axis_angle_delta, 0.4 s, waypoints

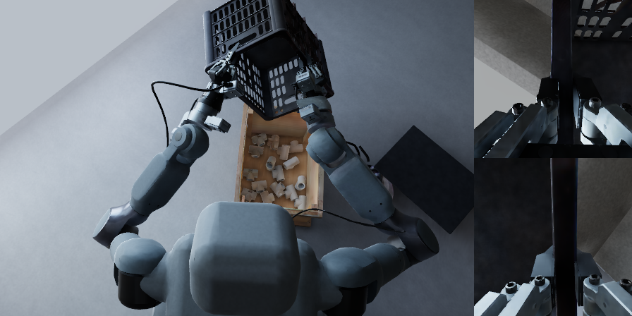R 644 -154 620, 98 18 -2, 17 -83 53, 14. L 616 37 678, 89 -40 22, -3 -54 -84, 10. Camera -13 6 1585, 32 2 -95, 5 -100 -1

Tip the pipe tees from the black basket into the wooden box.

right position: 4.1 1.2 -0.1; rotation: 0.55 0.84 0.05 7.5; gripper: 0.0
left position: 4.9 0.8 1.5; rotation: 0.53 0.85 0.06 7.6; gripper: 0.0
